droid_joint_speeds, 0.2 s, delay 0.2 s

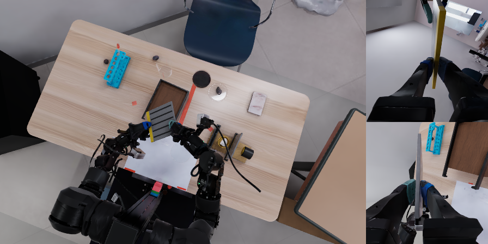R joints 18 13 -13 108 70 -26 -69, 317 14 293, 40 81 -43, 14 -52 -84, 5. L joints 4 -13 3 65 39 31 -71, 293 87 244, 62 -62 48, 14 -52 -85, 5. Camera 216 -62 1137, 14 5 -99, 33 -94 0

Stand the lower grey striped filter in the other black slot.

[0.01, -0.01, -0.01, -0.01, -0.01, 0.00, 0.01, 1.00, -0.01, -0.01, -0.02, 0.01, -0.03, 0.00, -0.01, 0.57]
